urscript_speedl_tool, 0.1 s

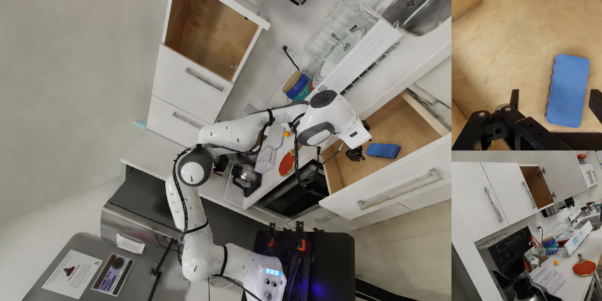R 40 583 657, -17 93 33, 89 0 45, 77. Camera 512, -30 16 94, 46 89 0

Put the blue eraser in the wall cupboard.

speedl(in_tool([-0.041, 0.024, 0.017, -0.06, 0.03, 0.15]), a=5)
rq_move(31)
